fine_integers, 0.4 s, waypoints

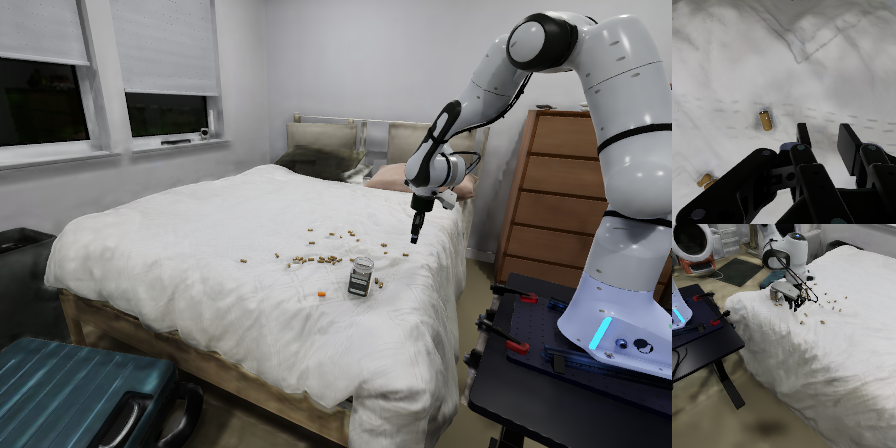R 501 -273 122, 8 -2 -100, -20 98 -4, 27. Camera 172 800 564, 49 -80 -35, -84 -53 4
50063,-27264,12152,-3040,30450,-496,2728

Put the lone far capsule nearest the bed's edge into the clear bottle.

53612,-31989,5842,-6538,30764,60,2715
